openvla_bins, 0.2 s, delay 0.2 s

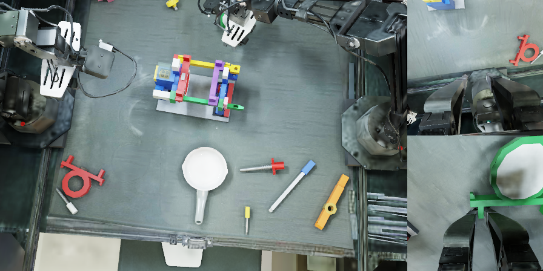R 107 -278 1108, 0 23 97, 51 -84 20, 8. L -266 -126 817, 11 23 97, -18 96 -20, 26. Camera 1031, 0 -23 -97

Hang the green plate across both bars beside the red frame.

123 122 89 131 125 117 0 128 128 128 128 128 128 109
